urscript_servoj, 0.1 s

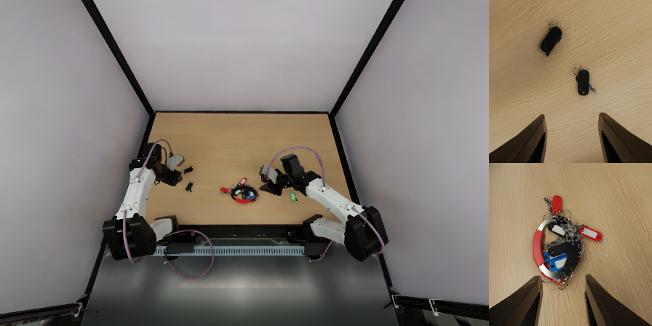R joints 28 65 36 -26 -33 -34, 195 -96 120, 17 71 -68, 96 -27 -4, 37. L joints 8 65 50 -59 12 33, 227 301 131, 29 -15 -94, -45 -89 1, 45. Camera -169 -7 950, 50 0 -87, 0 -100 0
servoj([0.4939, 1.1301, 0.6205, -0.4581, -0.5771, -0.5962]) # right
rq_move(153) # right
servoj([0.1451, 1.1346, 0.8709, -1.0340, 0.2134, 0.5740]) # left
rq_move(131) # left

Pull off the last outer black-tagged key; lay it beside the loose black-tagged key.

servoj([0.4993, 1.1214, 0.6346, -0.4242, -0.5879, -0.5915]) # right
rq_move(150) # right
rq_move(129) # left
